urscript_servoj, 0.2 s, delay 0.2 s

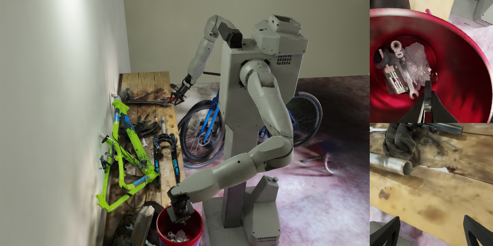R joints 35 -101 27 105 -88 22 11, 383 -482 104, 67 41 -63, 38 -91 -18, 71. L joints 7 81 -22 -76 8 4 84, 436 651 188, -13 -25 -96, -94 -27 20, 7. Camera 534 1576 1332, -9 -82 -56, -99 11 0
servoj([0.6094, -1.7616, 0.4741, 1.8322, -1.5328, 0.3904, 0.1924]) # right
rq_move(54) # right
servoj([0.1261, 1.4126, -0.3896, -1.3278, 0.1385, 0.0753, 1.4610]) # left
rq_move(234) # left

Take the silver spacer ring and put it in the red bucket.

servoj([0.5885, -1.7982, 0.5526, 1.7846, -1.6617, 0.4161, 0.1433]) # right
rq_move(52) # right
servoj([0.1633, 1.2984, -0.4307, -1.1962, 0.0500, -0.0078, 1.4365]) # left
rq_move(255) # left
